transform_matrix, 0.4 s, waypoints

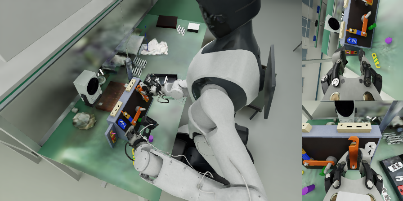R 395 -8 178, 92 8 -39, 9 -100 0, 25. L 291 309 248, 64 -59 -49, -71 -22 -67, 36. Camera 48 628 995, 26 -56 -79, -91 -41 0
right matrix: 0.388 0.086 0.918 0.395 0.032 -0.996 0.079 -0.008 0.921 -0.002 -0.389 0.178; gripper: 0.025
left matrix: -0.286 -0.712 0.642 0.291 -0.773 -0.224 -0.593 0.309 0.566 -0.666 -0.486 0.248; gripper: 0.036

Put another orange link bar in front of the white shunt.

right matrix: 0.357 0.180 0.917 0.394 0.214 -0.971 0.108 0.004 0.910 0.157 -0.385 0.177; gripper: 0.000
left matrix: -0.286 -0.713 0.641 0.291 -0.773 -0.223 -0.594 0.309 0.566 -0.665 -0.487 0.248
